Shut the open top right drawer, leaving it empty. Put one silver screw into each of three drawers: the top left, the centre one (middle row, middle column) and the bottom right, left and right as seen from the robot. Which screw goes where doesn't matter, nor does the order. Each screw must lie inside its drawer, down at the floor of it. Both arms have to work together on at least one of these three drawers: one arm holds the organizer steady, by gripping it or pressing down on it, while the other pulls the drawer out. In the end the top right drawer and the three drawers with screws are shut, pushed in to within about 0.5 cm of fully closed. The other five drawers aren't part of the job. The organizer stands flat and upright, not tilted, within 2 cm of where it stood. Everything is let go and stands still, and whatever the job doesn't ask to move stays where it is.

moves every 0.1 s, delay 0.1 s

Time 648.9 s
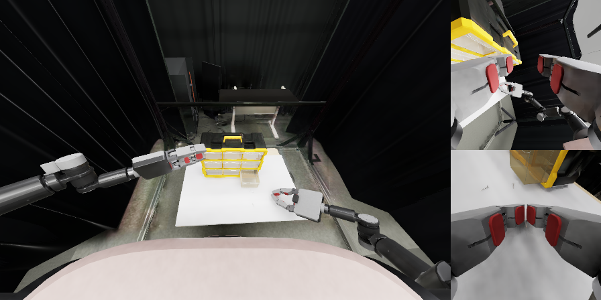C549 R580707329435559548549485586012e635618227 L476615343589508545520405477061e344584258 E500548

Re496492505 L500493500e501492499
R499498500e496492504 L500491500e500491499
Re496492504 L500492500e500491499
R500498501e497492504 L500491500e500491500
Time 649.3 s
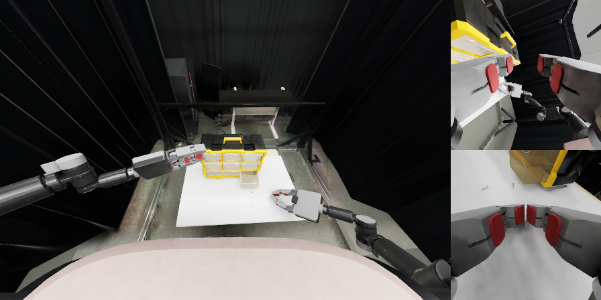C548 R579709334435559549550485585012e631617233 L475614349589508544520405477061e343582265 E500548

R500499501e496492505 L500492500e500492499
R499498500e496492505 L499492500e500491499
Re496492505 L500493500e501492499
R500497501e498494503 L500495500e500494500
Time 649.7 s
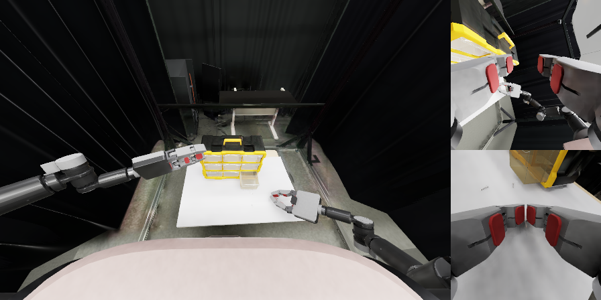C549 R579716334435559548550485586012e632622235 L476617348589508545520405478061e344587263 E500548

Re499497502 L500498500e500498499
Re499497501 Le500499499
Re499497501 Le501498499
Re499497501 Le500498499
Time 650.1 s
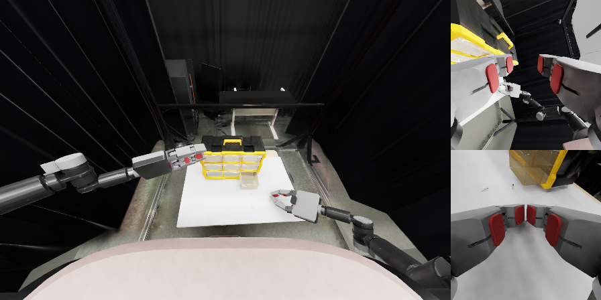C549 R579716334435558548549485586012e631622235 L476618348589508545520405477061e344587263 E500548

hold
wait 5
R499500500500501500500
hold
R499499500500502500500
